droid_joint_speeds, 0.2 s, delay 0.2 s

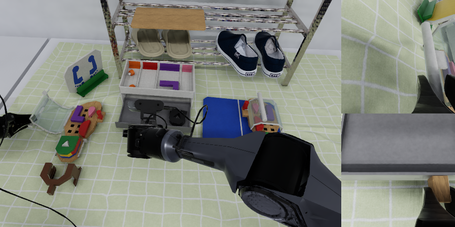R joints 59 131 -94 -49 47 92, 360 77 31, 61 -1 -79, -1 -100 0, 16. L joints 51 122 -59 -79 67 90, 371 452 46, 73 -51 -44, -3 -68 73, 24. Camera -20 18 579, 64 1 -77, 5 -100 2

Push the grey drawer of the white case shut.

[-0.24, 0.25, -0.52, 0.20, 0.04, -0.46, 1.00, 0.00, 0.00, 0.00, 0.00, 0.00, 0.00, 0.77]
